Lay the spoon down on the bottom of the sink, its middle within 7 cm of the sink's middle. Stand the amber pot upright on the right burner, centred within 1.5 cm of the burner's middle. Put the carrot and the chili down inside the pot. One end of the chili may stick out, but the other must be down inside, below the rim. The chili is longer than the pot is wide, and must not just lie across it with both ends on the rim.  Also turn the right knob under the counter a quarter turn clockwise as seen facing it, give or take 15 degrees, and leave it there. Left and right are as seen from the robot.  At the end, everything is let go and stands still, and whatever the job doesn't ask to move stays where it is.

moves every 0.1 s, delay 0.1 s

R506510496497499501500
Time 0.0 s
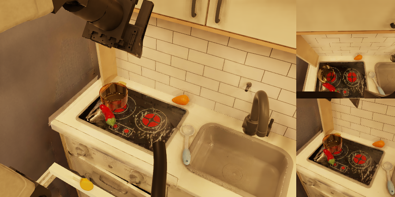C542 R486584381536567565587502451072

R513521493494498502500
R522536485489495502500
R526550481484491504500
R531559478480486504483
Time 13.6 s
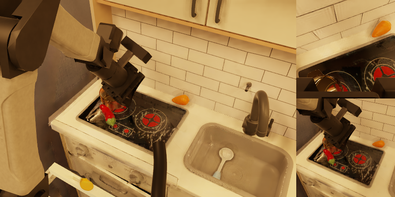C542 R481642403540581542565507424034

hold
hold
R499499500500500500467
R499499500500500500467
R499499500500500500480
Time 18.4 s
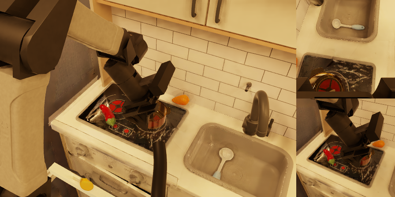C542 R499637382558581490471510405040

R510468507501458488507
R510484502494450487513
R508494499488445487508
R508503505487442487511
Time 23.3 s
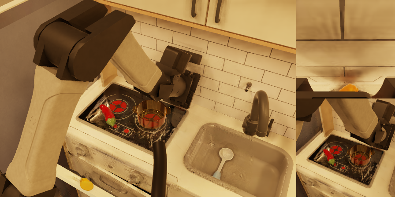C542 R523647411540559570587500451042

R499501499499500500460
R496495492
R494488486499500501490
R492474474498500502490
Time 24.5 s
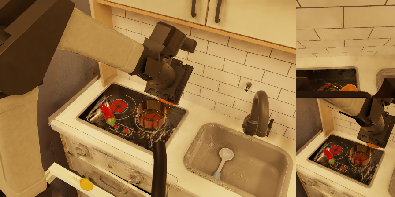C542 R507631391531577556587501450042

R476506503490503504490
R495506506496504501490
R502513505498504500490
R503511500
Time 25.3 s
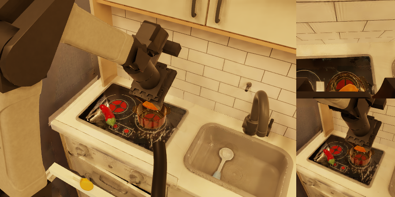C542 R501635393530582548585500448042

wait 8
R500505499
R500509500
R500511500
R499515499
R499517498
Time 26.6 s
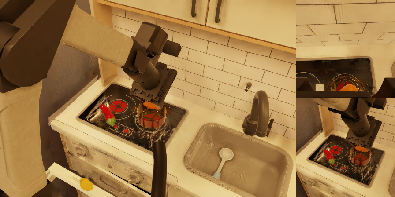C542 R502636394531581550585500448041

R498519497497500502490
R498517496497500502490
R498514497497500502490
R498511497
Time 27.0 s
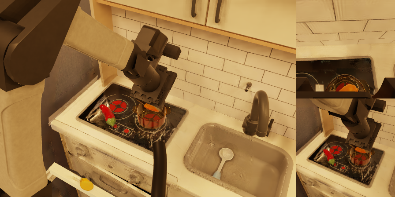C542 R502638394531581550585500447041

R499510497
R499510498
R498510498
R499508498
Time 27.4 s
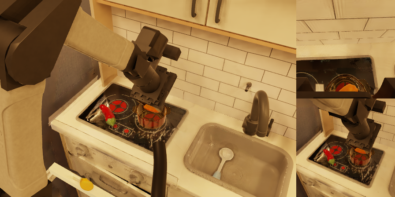C542 R502639394531581550585500447041

R499504499
hold
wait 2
R502494503502500499516
R505487507503500498516
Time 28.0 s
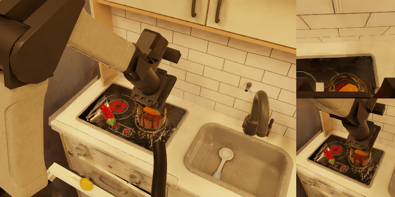C542 R502640393530582549585500447041

R504479506503500498515
R504471505504500497500
R501456503505497497500
R500441504507494496500
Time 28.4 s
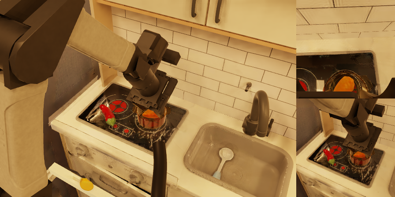C542 R500640391528584546585500447055

R490441500508481496500
R479449496509468496500
R465463493508456497500
R454477489507448497500
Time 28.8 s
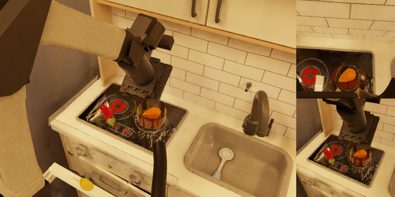C542 R495626388519582554594500466055

R447490489506445498500
R446496492507445498500
R454504498508453498500
R460512503508459498500
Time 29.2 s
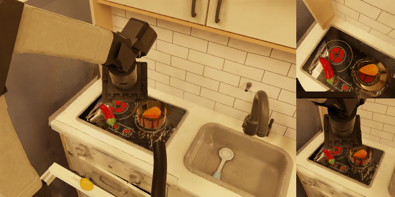C542 R482628383493582557600502509055

R473513506507472499500
R484513509506483499500
R490508507504490499500
R491503503502493500500
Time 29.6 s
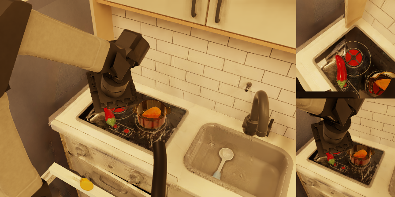C542 R476633384480580557594500533055

R493498503502495500500
R494497503502496501500
R494497503502496501500
R495497503502496501500
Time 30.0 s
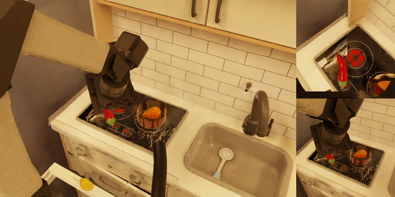C542 R475634384479580556594500535055

R495497503502497501500
R497498502
R498498502
hold
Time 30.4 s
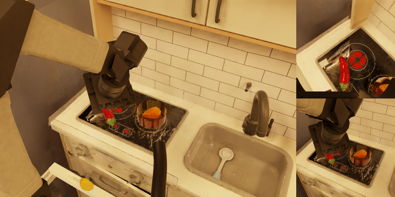C542 R474633385477579557593500537055

hold
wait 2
R499506503
R498514506501502500500
R496524507
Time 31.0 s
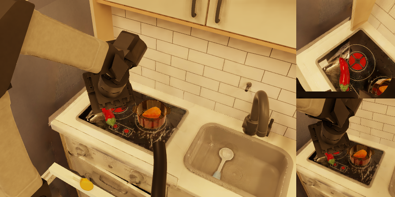C542 R474633386477578559592498538055

R493533502497503503500
R493532499495503503500
R495528499496503502500
R498521499497503501500
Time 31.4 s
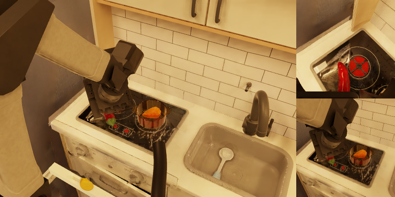C542 R472642390476577559592498539055

R499518498497504501500
R500513496497504500500
R501509495497503500500
R502507495497503500500
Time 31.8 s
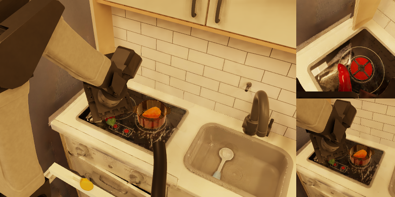C542 R471645390476577560592499538055

R502506495497503500500
R503506495497503500500
R503506496497503500500
R503505496497503499500
R502504497498502499500
R501502498
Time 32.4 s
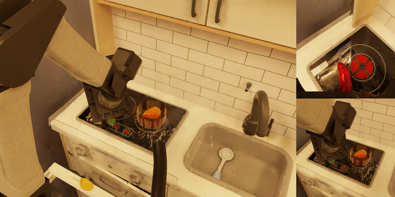C542 R471646390477578558593500536055

hold
hold
hold
hold
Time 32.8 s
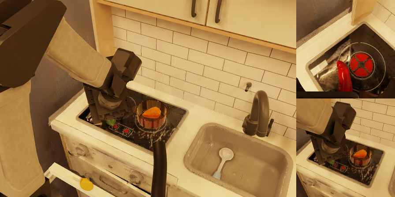C542 R472646389478579558593500536055

R500499500500500500460
R500499500500500500460
R500499500500500500460
R500499500500500500479
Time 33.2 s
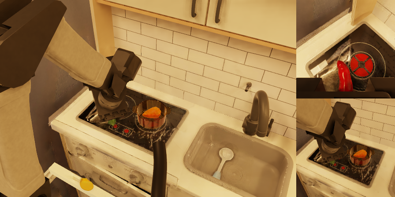C542 R472646389478579558593500536021

R500499500500500500482
R500499500500500500482
R500499500500500500482
R502485505502500499490
R504471509504500498490
R511456509502495493490
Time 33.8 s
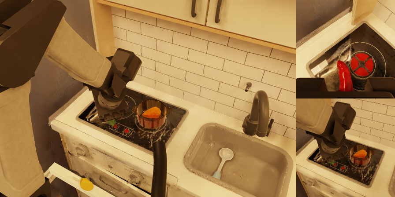C542 R471646388477579556593501536019

R519442513502491487490
R534438515498481476490
R544443511492472468490
R554452509489466462490
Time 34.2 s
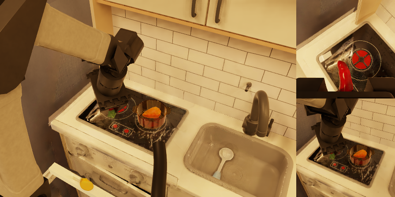C542 R475631385479589541588499548019

R560461509487462459490
R565471505483461458490
R568474502481461457490
R571478501481464459490
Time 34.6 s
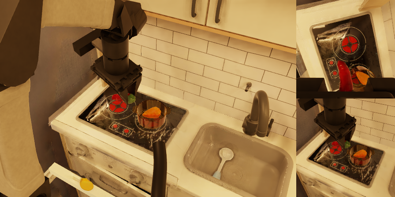C542 R491623385501598520561483578019

R570481500482468463490
R557492497483474471490
R545501496485479477490
R525509499489485485490
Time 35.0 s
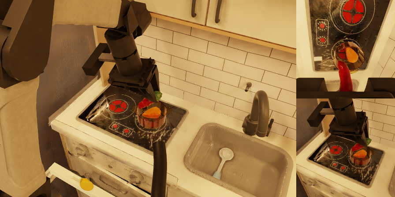C542 R505621384525596509533483593019

R508517499491489492490
R502515499494494497490
R501508500496496498490
R501503502498497499490
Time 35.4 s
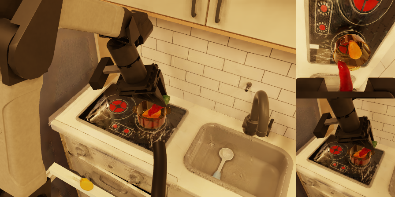C542 R509624383533594504523488596019

R501502502
R501502502
R501502502
R500502502
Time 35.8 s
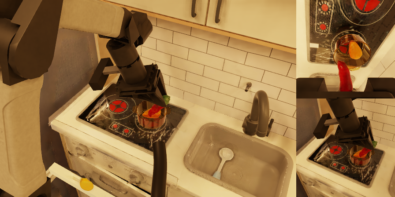C542 R509624384533594504522489597019

hold
hold
hold
hold
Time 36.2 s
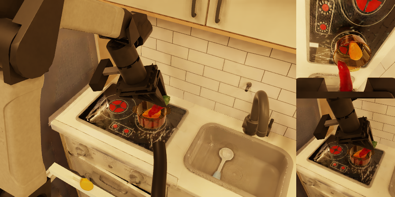C542 R509625384533594504521489597019

hold
R498506501
R497512502
R494519500
R492523498
R492520497
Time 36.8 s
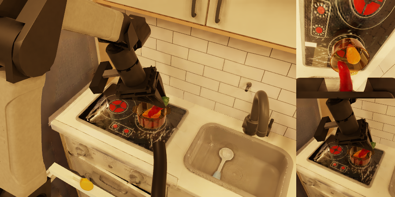C542 R508628386534594505519488597019

R494515497
R496511497
R496510497
R497508497
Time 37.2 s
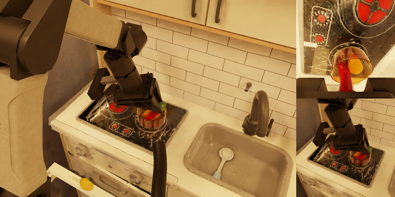C542 R507633386534594505519488598019

R498505496
R499503496
R499502497
R499502496
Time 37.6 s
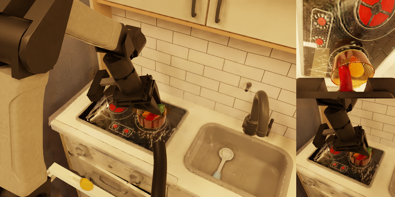C542 R506634386533594504519489598019

R499502497
R499501497
hold
hold
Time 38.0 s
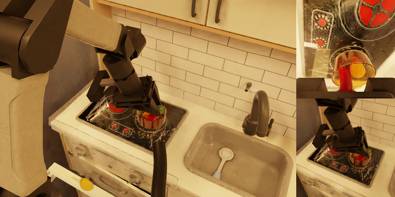C542 R506634385533594504520489597019

hold
hold
hold
R502493503501499500518
R503487507503499499518
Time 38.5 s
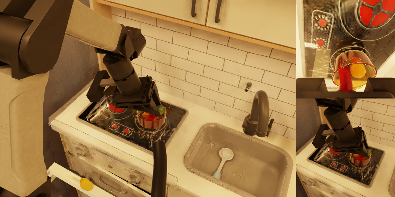C542 R506635385533594504521489597019

R503479507504499499517
R504470507504499499500
R502457506506503499500
R502445508511508498500
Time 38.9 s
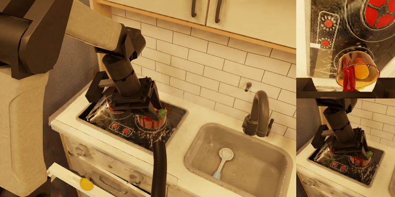C542 R505634383532595500521493597036

R497452503518521498500
R492465496522532499500
R486477489525542501495
R484483484526547503495
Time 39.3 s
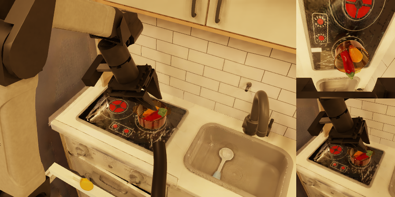C542 R503623382534594506544478587034

R483486481527550504493
R484488481528552504500
R485490481529553504493
R487492480529554504495
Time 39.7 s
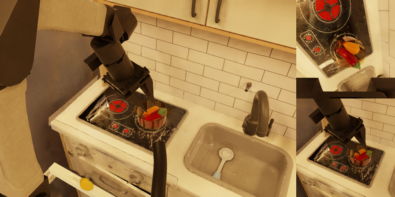C542 R498622376537592512579462548024

R487494480529553505493
R487495481529553506500
R487496482530553506493
R488496483531552507500
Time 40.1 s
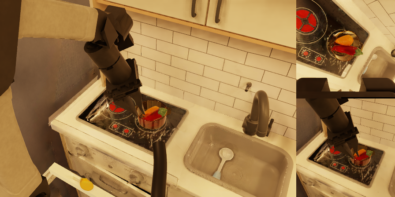C542 R493622370541590516591460493015

R487497483531551507495
R487498483531551508500
R487500485531550509500
R487501486532550509500
